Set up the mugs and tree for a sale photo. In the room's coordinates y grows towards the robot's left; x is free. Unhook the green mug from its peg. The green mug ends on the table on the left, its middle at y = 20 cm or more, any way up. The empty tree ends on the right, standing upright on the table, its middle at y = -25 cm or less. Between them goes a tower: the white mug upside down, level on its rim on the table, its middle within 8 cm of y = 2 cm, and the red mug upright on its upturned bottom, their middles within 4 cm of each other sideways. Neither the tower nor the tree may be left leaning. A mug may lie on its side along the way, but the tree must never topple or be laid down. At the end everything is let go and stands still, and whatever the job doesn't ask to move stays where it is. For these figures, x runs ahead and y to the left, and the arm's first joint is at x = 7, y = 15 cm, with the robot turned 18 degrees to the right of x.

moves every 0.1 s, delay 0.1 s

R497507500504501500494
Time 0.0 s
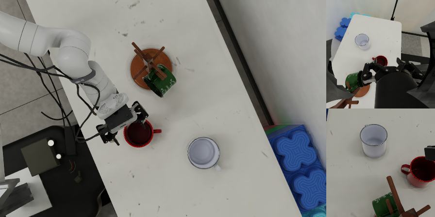C588 R474819241528581448415496447089e374720310

R495514500508502501494
R491523499513503502485
R489528498516504502488
R488530498517505502481
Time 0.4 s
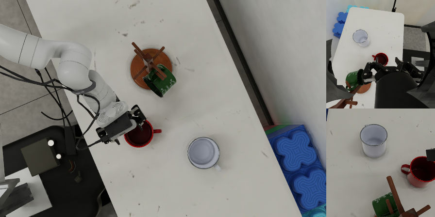C588 R471827241525589461413503450073e375717300

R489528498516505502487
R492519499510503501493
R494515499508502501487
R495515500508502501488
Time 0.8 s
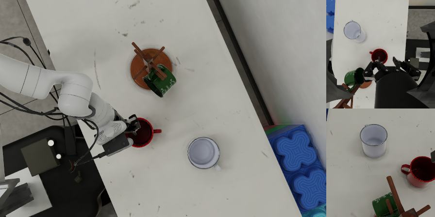C588 R468837240522595477411510456052e377715283

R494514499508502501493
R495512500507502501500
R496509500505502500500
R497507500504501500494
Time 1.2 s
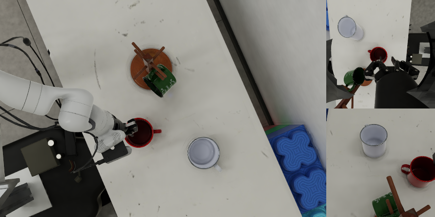C588 R466841240520597484409512459049e377715276

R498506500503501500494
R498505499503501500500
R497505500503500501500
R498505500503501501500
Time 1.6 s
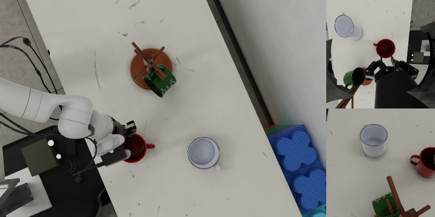C588 R465843240520597488409513460043e378715273

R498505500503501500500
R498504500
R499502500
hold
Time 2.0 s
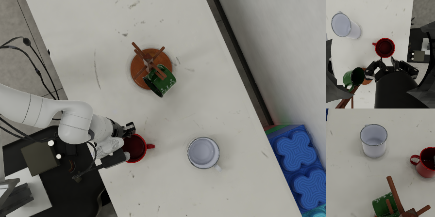C588 R465844240520597490409514462043e377715269

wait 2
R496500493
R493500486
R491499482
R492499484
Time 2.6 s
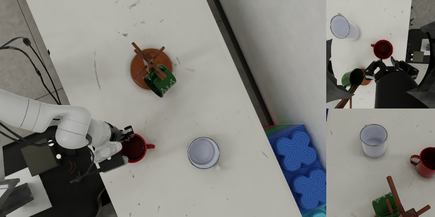C588 R462844234520597490409515461043e376715266

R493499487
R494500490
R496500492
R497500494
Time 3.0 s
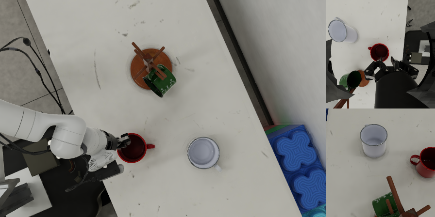C588 R460844231520597490409515462043e374715263

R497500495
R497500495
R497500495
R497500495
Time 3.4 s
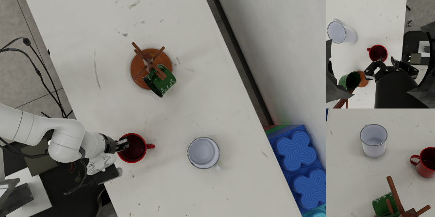C588 R460844228520597490409515462043e373715262

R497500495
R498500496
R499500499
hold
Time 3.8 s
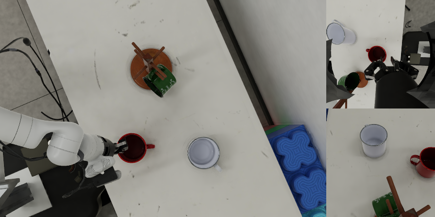C588 R459844227520597490409515462043e373715261

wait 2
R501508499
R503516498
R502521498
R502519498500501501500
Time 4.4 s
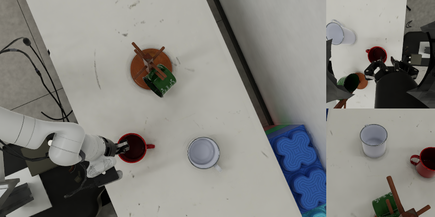C588 R460849227520597490409515461043e375716260

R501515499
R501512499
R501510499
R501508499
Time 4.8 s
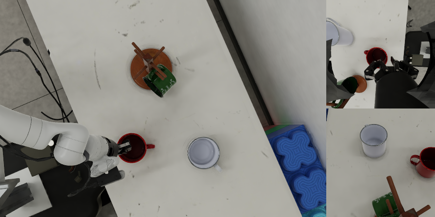C588 R461853226520597490409515462043e379717259

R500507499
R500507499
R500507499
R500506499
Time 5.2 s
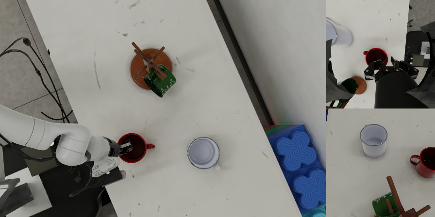C588 R462856226520597490409515462043e381717258

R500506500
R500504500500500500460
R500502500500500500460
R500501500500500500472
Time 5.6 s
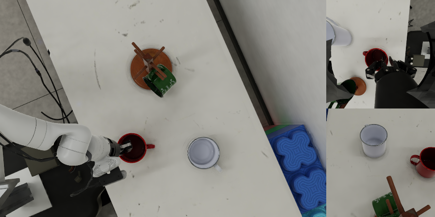C588 R462857226520597490409515462008e382717258

R500501500500500500493
R500501500501500500493
R500501500501500500493
hold
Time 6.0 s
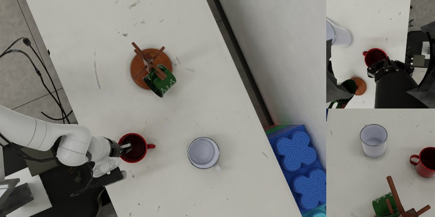C588 R462857226520597490409515462008e381717258

hold
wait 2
R499491500
R499480500
R506474489499498500493
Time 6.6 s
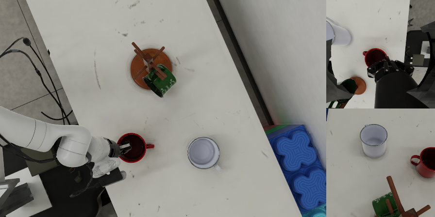C588 R460854226518598491408514463008e381718256

R515472478499495499493
R515486477500495499493
R512499481500497499493
R508505486500498499493
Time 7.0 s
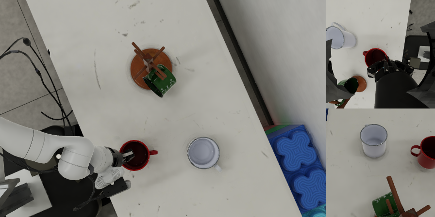C588 R465849218520598491411514456008e380719251

R507504489
R505501493500499499493
R503503497
R502505499
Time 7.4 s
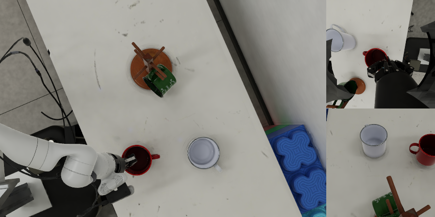C588 R467851215520598492412515455008e381720248

R501505499
R501505499
R501504499e506500505
R501504499e506500505
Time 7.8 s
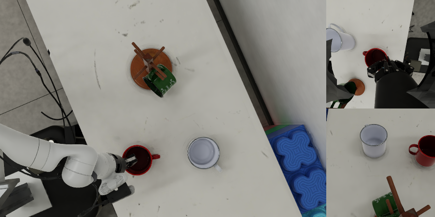C588 R466854215520598492412515455008e382720248

R501503499
R501502500
hold
R502498499
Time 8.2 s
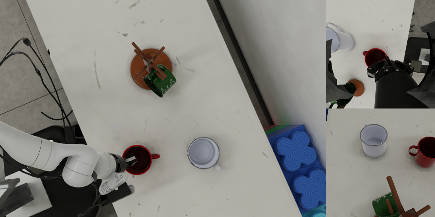C588 R466855215520598492412514455008e383720248

R502498499
R502498499
R501499499
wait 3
R501501500
R501503500
R500505500
R499506501
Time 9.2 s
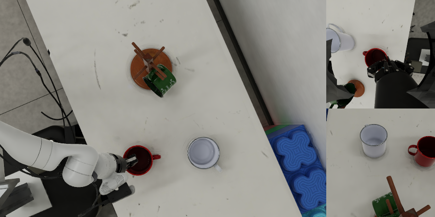C588 R467855215521597491412515455008e384720248

R499506501
R499505500
R499505500
R499505500
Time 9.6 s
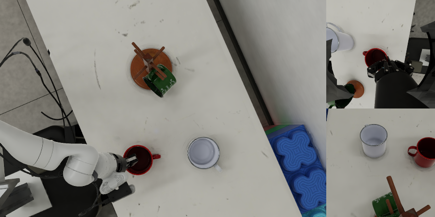C588 R467857215521597491412515455008e385720249

R499505500e506501503
R499505500e506501504
R500500500
R500500500
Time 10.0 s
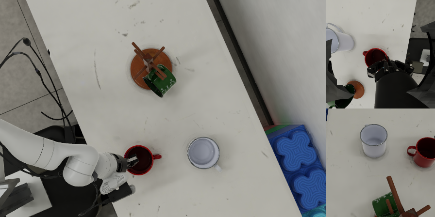C588 R467857215521597491412515455008e385720249

hold
hold
hold
R499501501500500499521
R499501501500500499521
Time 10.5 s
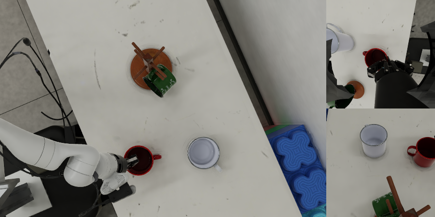C588 R468857215521597491412515455012e386720249

R499501500500500500516
hold
hold
hold
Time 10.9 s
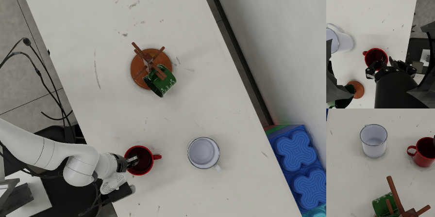C588 R467857215521597492412515455028e384720250

hold
R498492501
R496483502
R496473502500500500509
R495468502500500499509
R496471502500500499508
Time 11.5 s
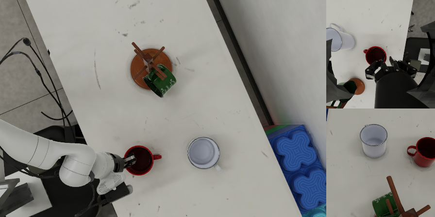C588 R465847216521597492412515455037e380719252

R497477502
R499488500
R501495500
hold
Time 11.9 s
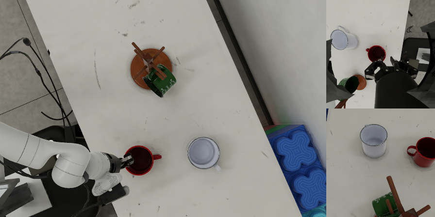C588 R464843216521597492412515455040e376718253

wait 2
R504496508504502498500
R507492516507505497500
R511488523511507495500
R514486528514508494500
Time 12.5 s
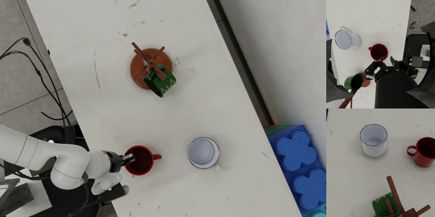C588 R467840222525597500410523463040e375718251

R509491518509505496500
R509493518509505496500
R513491527513508495500
R509494518509505496500
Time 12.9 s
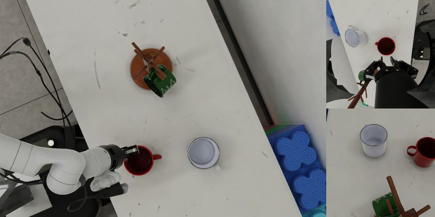C588 R472836233533593514409535478040e371719246

R509495519509505496500
R513494528514508495500
R508496519509505496500
R508498518509505496500e497501497
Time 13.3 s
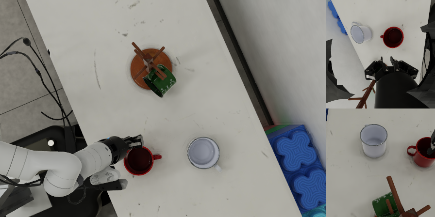C588 R476834240539589523410542490040e368720242

R513497528514508495500e496502494
R514499531515509495500
R514501532515509494500
R514502533515509494500
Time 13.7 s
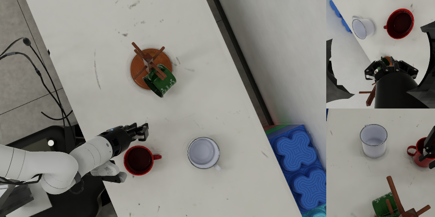C588 R483833254552578536415550514040e365722236

R512504531515508494500
R507503520510505496500
R505504517508504498500e502503494
R508503517508504497500e504503495
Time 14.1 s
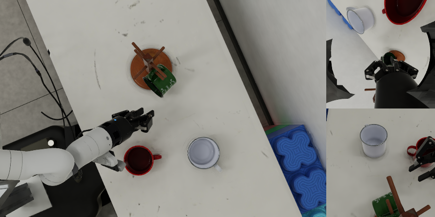C588 R487833263560568542420553528040e364725229

R505507515507504498500
R504506513506504499500
R503503510504502499500
R502503508503502499500
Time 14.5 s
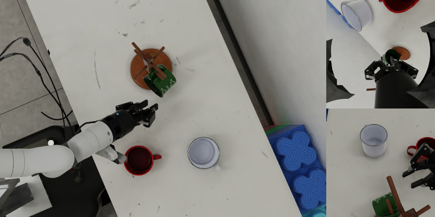C588 R489835268563564544422552535040e365727226

R502503507503502499500e503502497
R502502507503501499500e504500500
R501504504503501499500
R501504504
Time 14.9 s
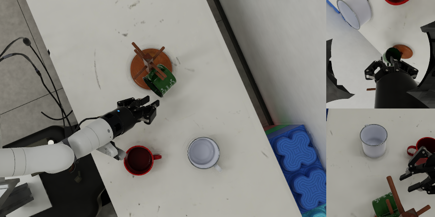C588 R490836270565561545424552539040e365728224

R501502505502501500500e504500501
R502501505502502499500e505498504
R500503503
R499503501
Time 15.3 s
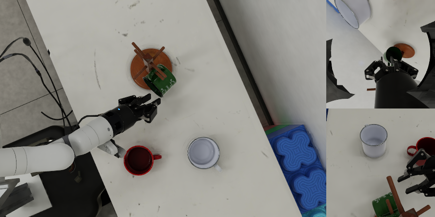C588 R491836272567559545426552541040e366728223

hold
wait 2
R505506504
R511511509
R512514510
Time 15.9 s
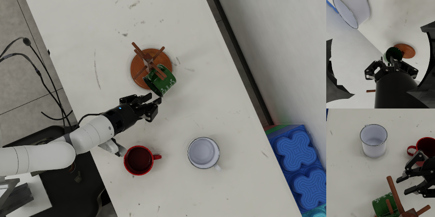C588 R494839274567559545426553541040e370730222

R510513509e521503501
R508510507e519499506
R506509505
R505507504
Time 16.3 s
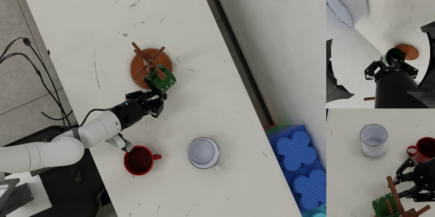C588 R497842276567559545426552541040e376731222

R504505504e511497508
R504504503e512494513
R503505502
R503504502
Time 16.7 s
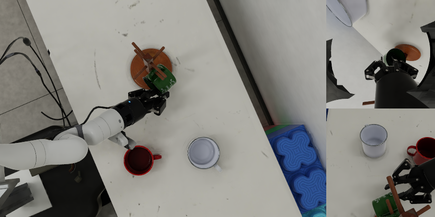C588 R499844277567559545425552542040e380730224

R503503503e511495514
R503504502500499500500e513492519
R501504500499499500461
R500502499500500500461
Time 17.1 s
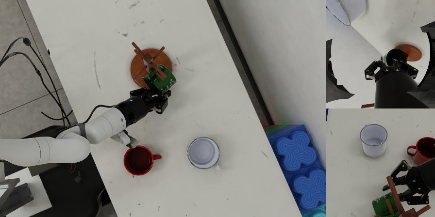C588 R500845278566559546425552541025e383729228

R500500500500500500476
R500500500500500500493
R500500500500500500493
R500500500500500500493
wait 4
R503494498
R506488495
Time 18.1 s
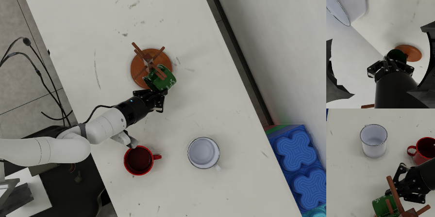C588 R500844278566559546425552541009e384728230

R513483488e509486534
R518482483e514488534
R521484479
R521484479
